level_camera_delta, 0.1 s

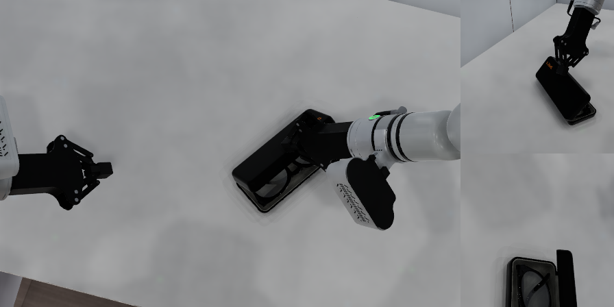R 85 950 304, -60 78 20, -52 -57 63, 0. L -162 864 241, 73 65 22, 28 2 -96, 0. Camera 1034, 0 96 29, 100 0 0

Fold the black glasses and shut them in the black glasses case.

R511514485500500500500
